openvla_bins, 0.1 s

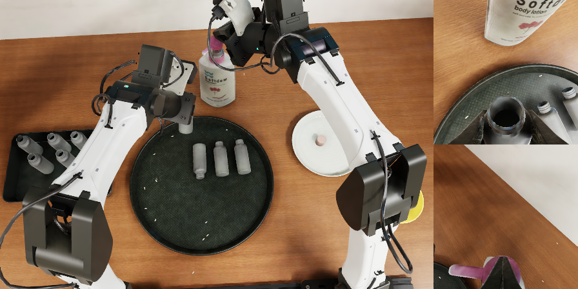R 4 -228 754, -70 -26 67, 57 -77 30, 0. L -71 -87 837, 33 -5 94, 92 25 -30, 30. Camera 891, -2 -37 -93

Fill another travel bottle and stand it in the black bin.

128 128 128 128 128 128 1 133 117 125 146 136 134 0
